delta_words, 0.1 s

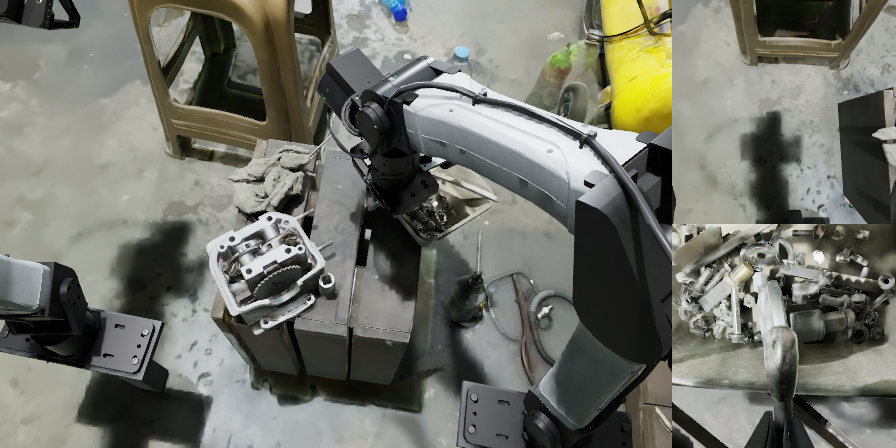R 71 622 360, 9 97 21, 54 13 -83, 7. L -341 411 467, 11 89 44, 98 -2 -21, 98. Camera 720, -1 89 45, 100 1 0

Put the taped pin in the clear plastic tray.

R right 7 up 6 away 40 ccw 2 tipleft 1 close 7
